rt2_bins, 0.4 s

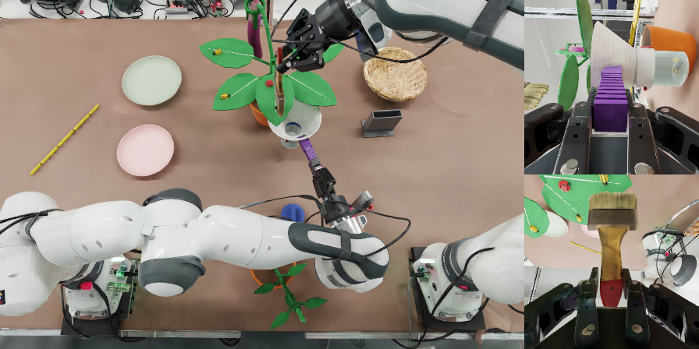R 376 -17 499, -11 70 -71, -99 -14 1, 30. L 261 -120 201, 94 35 3, 3 0 -100, 23. Camera -84 17 1053, 35 1 -94, 0 -100 -1

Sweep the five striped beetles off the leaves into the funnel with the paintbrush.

0 126 132 128 128 128 128 255 128 128 128 128 127 127 254
